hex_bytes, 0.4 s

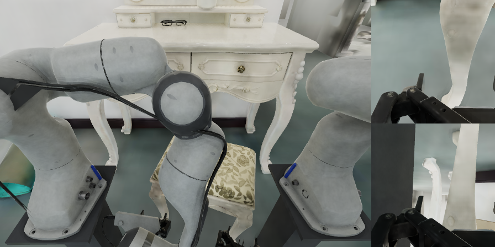R 200 715 291, 40 43 81, -90 1 44, 87. L -123 738 376, 12 48 87, 99 1 -14, 88. Camera 952, 0 61 79, 100 0 0

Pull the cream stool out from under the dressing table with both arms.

8018048008008008000178068017FB800800800000
